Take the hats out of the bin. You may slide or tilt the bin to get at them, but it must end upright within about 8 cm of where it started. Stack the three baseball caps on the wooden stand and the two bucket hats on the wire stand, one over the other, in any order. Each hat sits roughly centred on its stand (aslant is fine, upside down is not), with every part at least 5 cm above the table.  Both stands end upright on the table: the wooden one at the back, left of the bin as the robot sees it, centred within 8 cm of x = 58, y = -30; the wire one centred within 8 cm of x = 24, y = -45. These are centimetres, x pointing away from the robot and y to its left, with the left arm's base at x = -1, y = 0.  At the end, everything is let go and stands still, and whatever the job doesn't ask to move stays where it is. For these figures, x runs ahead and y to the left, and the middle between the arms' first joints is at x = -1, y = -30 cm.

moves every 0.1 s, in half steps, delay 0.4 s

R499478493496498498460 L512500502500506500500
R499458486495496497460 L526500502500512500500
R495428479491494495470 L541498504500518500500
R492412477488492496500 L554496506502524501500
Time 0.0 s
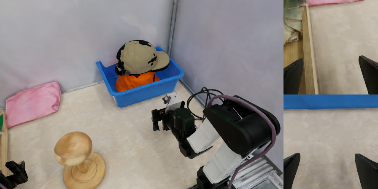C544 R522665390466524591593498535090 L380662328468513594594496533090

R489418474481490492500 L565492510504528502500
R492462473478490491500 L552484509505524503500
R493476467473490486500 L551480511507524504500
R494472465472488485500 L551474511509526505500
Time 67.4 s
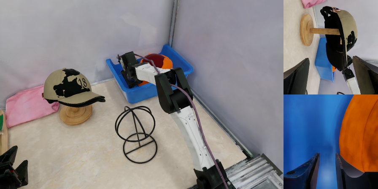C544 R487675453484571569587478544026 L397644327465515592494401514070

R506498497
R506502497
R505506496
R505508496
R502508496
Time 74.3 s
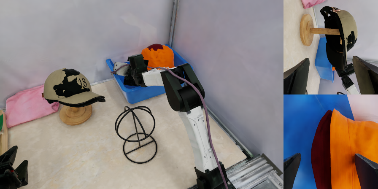C544 R496659459479548585517416551088 L397644327465515592494401514070

R511426517525478479500
R494418511522476484500
R476416503522472489500
R459412496520468492493
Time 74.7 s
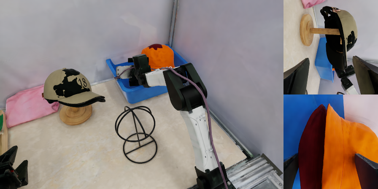C544 R500656462478544587496411545089 L397644327465515592494401514070

R448402495523464494493
R444394495526462498486
R440394493525460500490
R434420488519462503493
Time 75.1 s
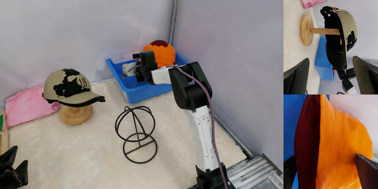C544 R508649466480539590486408536090 L397644327465515592494401514070

R424454480507464504500
R416482476500466504500
R414496475495468504500
R415498473494470506500
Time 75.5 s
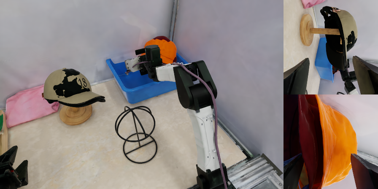C544 R511637469478529593479405524075 L397644327465515592494401514070

R416498474494470506500
R426498477494474506500
R435498477495478504500
R451500481495482504500
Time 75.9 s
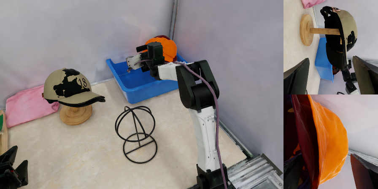C544 R512634469475525594478405520075 L397644327465515592494401514070

R476504490495490502500
R496510498495496502500
R506512501
R508512502
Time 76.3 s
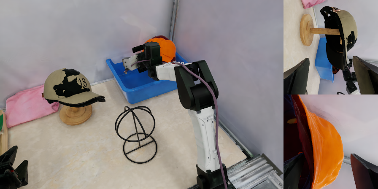C544 R504633467467525591477404518075 L397644327465515592494401514070

R510510503
R507508504
R505508503
R504506502
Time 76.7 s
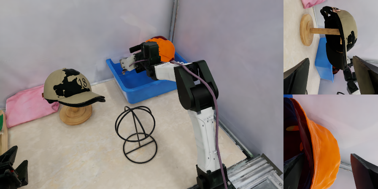C544 R501632466463526589477404518075 L397644327465515592494401514070

R504506502
R504504502
R504504502
R502504501
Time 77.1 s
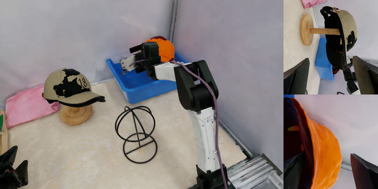C544 R501633466463526589478404519075 L397644327465515592494401514070

R501504503
R501504503
R502504501
R501504503
R502504501
hold
R502504501
R501506503501496498490
R503508504502490496490
R504512505503478495473
R504518505505470491479
R503520504506460489466
R495518502508456489479
R485516499507462490469
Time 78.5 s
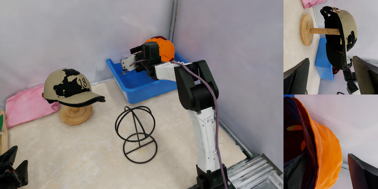C544 R502633466462527589478404519063 L397644327465515592494401514070

R479516498506470492482
R475518496506478494477
R478520495503484495488
R483520498502490496492
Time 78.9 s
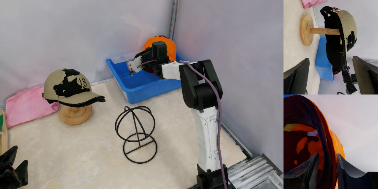C544 R506634467452527584473405516025 L397644327465515592494401514070

R486520497502490496493
R486520497502492496493
R486520497502492496494
R486514497501494498494
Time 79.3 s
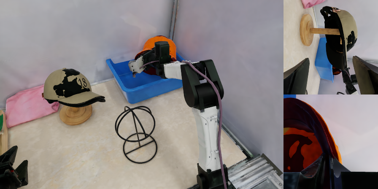C544 R505633467447526581471405512007 L397644327465515592494401514070

R486506497
R480480491504500497494
R477452488506506497494
R474420482511512497494
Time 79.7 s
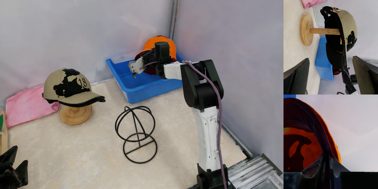C544 R505634467447526581470405510006 L397644327465515592494401514070

R468388474515516497494
R469352465521516495494
R484348471522514500494
R502348483523512503494
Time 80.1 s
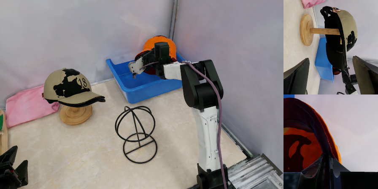C544 R504634467447526581469406510006 L397644327465515592494401514070

R521356495527514505494
R517334489530514502494
R517340489530514502494
R516342491530514502494
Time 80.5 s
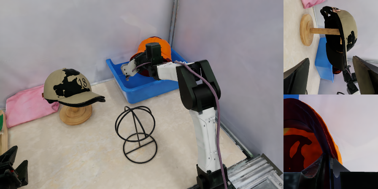C544 R496633462448530580465407512006 L397644327465515592494401514070

R519344494531514505494
R516354495528512506494
R505324478535510503494
R504324480533510502494
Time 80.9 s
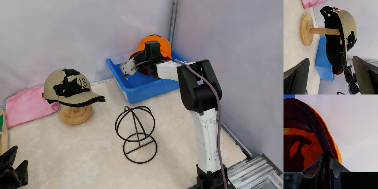C544 R496630462449530581463408511006 L397644327465515592494401514070

R504332480532508503494
R500322470535506503494
R498326461535506498494
R501354464529506497494
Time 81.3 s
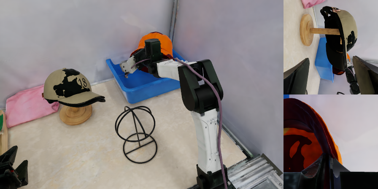C544 R496626461451528583462408509006 L397644327465515592494401514070

R496332457532504494494
R503352465528506499494
R511376474525508500494
R517402482519508503494
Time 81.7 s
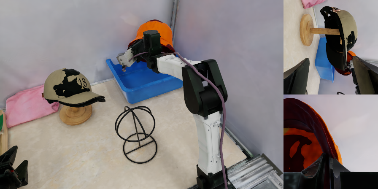C544 R494612458451521585461408500006 L397644327465515592494401514070

R519422485516508504494
R518428487514508503494
R517426489514508503494
R515428488513506505494
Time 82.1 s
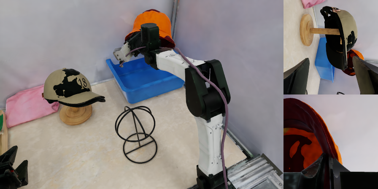C544 R492601455450516585459409493006 L397644327465515592494401514070

R510436489513504505494
R505458491509502505494
R501486498
R495510504
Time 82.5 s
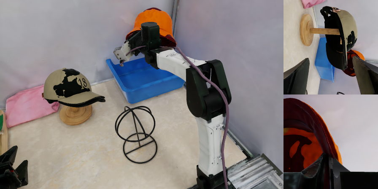C544 R493599455452515586458410492006 L397644327465515592494401514070

R494518506
R494518506
R494518506
R494518506
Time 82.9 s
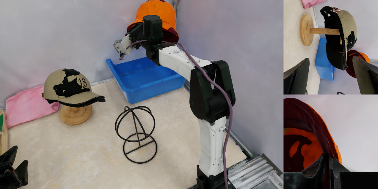C544 R494589453453509588460409487006 L397644327465515592494401514070

R494518506
R494518506
R494520506
R495520504
R496516503
R497508501
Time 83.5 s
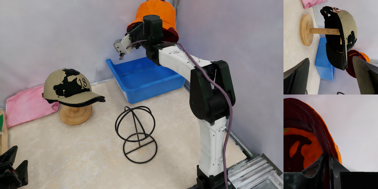C544 R494589453453508588460409487006 L397644327465515592494401514070

R498504499
hold
hold
hold
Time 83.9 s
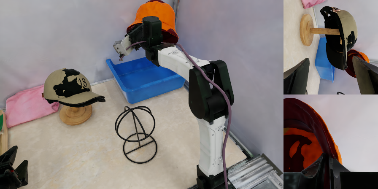C544 R494591454453509588460409488006 L397644327465515592494401514070

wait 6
R496502478498504499494
R492502455499506497494
R488502428499510497494
R491482405503514499494
R501448394510520503494
R518430423514520507494
R525432427514522507494
R525452427511524506494
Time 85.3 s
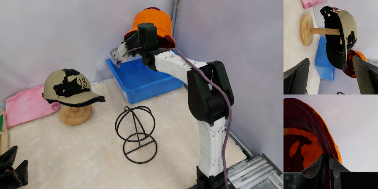C544 R489599449454515587457410493006 L397644327465515592494401514070

R521474414506526501494
R518480432504520500494
R512474430506518501494
R519474429506522501494
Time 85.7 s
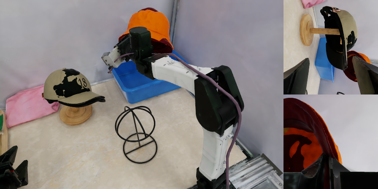C544 R486593436457512590457410491006 L397644327465515592494401514070

R521482414505526498494
R515484404505526498494
R512484400506524497494
R518488406506526497494
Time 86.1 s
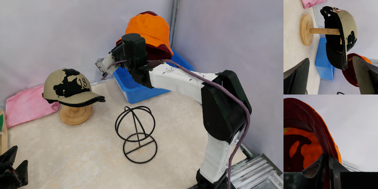C544 R483593425462512592456411493006 L397644327465515592494401514070

R525496409506528494494
R525502409505528491494
R523506410504528488494
R523508410505526487494
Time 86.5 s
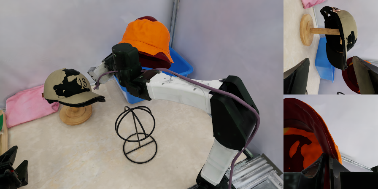C544 R480593412467510594454411494006 L397644327465515592494401514070

R523510410504526484494
R523514410505526482494
R527508440504524484494
R526514442504524480494
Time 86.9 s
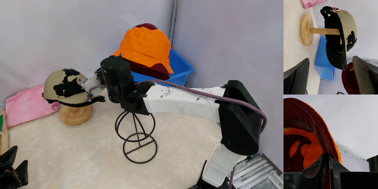C544 R477593395474509596452412495006 L397644327465515592494401514070

R523522440503524477494
R518530432502524474494
R503548427503520468494
R496564435502520462494
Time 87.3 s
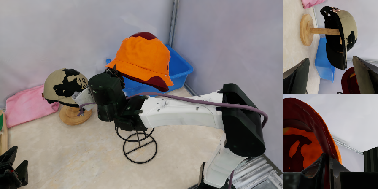C544 R475595382479507598450414495006 L397644327465515592494401514070

R497572451503520461494
R493582458503518456494
R492584460504516454494
R495574466505514457494
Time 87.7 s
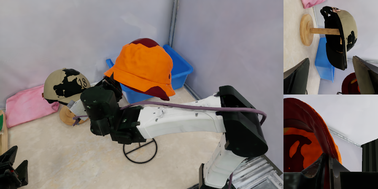C544 R475595373484505599449414496006 L397644327465515592494401514070

R495580461505510455494
R497584458507506456494
R503566468507506461494
R503570463507504461494
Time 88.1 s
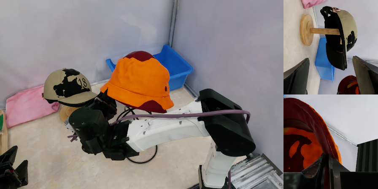C544 R471605364489505599439420498006 L397644327465515592494401514070

R504570462508502463494
R508576455509500462494
R506582451509496462494
R511578454511496463494
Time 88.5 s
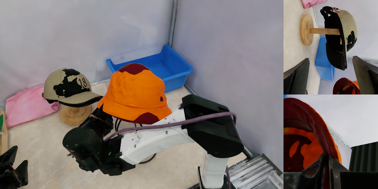C544 R468615358489506599432427497006 L397644327465515592494401514070

R515572458512498465494
R521566461512498468494
R523562465511498470494
R524544476512502473494
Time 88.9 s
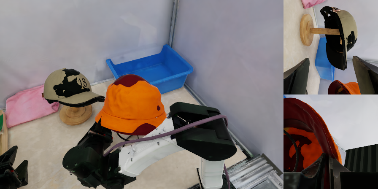C544 R466624351484506599427432492006 L397644327465515592494401514070

R524540481511502474494
R523536483511502474494
R524540481511500474494
R524536485511502474494
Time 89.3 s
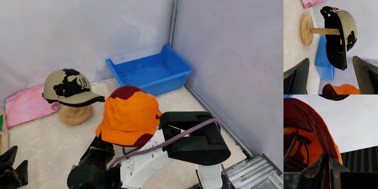C544 R466633344478506597425436487006 L397644327465515592494401514070

R522532489511504474494
R521528491513504475494
R521530491513504475494
R522532489511502474494
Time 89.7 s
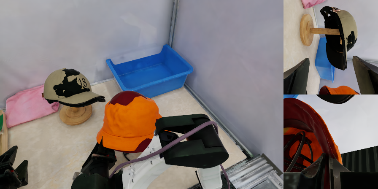C544 R466636341475506597424436484006 L397644327465515592494401514070

R522532489511502474494
R523530490513502475494
R521526495513504475494
R521522500513506475494
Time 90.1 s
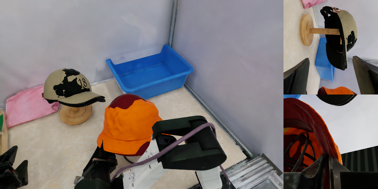C544 R467638339474505596424437483006 L397644327465515592494401514070

R520520501512506477494
R520518501512506477494
R520518501512506477494
R518518500511506479494
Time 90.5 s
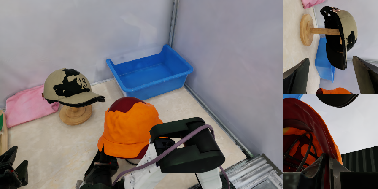C544 R467640337472505596424438481006 L397644327465515592494401514070

R515512501509504482494
R511506501507502488494
R506500501506502492494
R504496502
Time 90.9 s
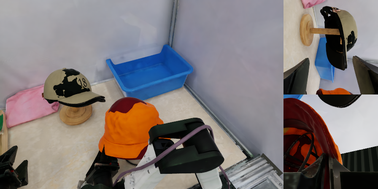C544 R468642337473505596422441481006 L397644327465515592494401514070

R502494501
R502494501
R502492501
R502492501
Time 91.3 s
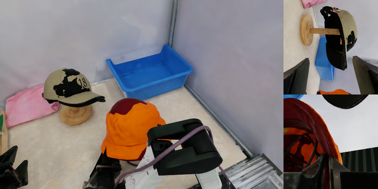C544 R469643337474505597418447481006 L397644327465515592494401514070

R502492501
R502492501
R502492501
R502492501
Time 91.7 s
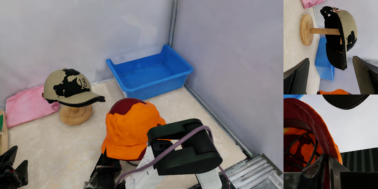C544 R469644337475505597417448481006 L397644327465515592494401514070

R502494501501504503514
R502494501501504503509
R502494501501504503508
R500494500
R500496500
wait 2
R502498501499500506515
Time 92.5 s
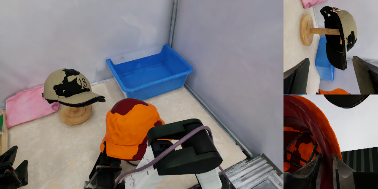C544 R470643337476504597416449481015 L397644327465515592494401514070

R502498501499500506515
R500498500498498504512
R500498500
hold
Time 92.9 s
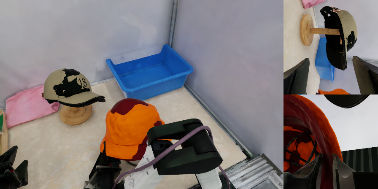C544 R470643337476504597416449482017 L397644327465515592494401514070

hold
hold
R498502490499494502500
R499506481499490502500
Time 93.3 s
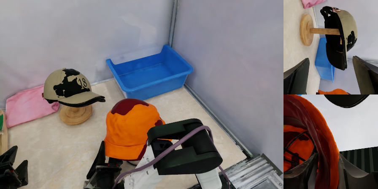C544 R470643337476504597416448482030 L397644327465515592494401514070

R495508463497482505500
R492514446494476506500
R479514437494472508500
R469514438492472511500
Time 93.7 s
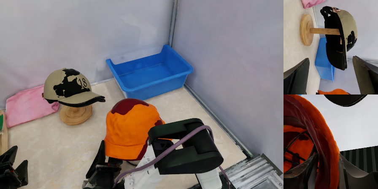C544 R470642337476504597418445482030 L397644327465515592494401514070

R468514454491476509500
R461516462490478511500
R456516468489478508500
R452516468489478508500
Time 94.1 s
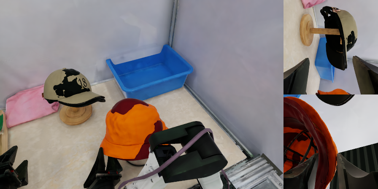C544 R469642329468503595423440476030 L397644327465515592494401514070

R452520468491478504500
R452526470492476503500
R451528472493476501500
R451528472494476499500
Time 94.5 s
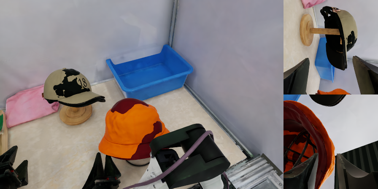C544 R467641325463503593429434474030 L397644327465515592494401514070

R448524470492476498500
R449522473493474496500
R454522476495476493500
R460528481496476491500
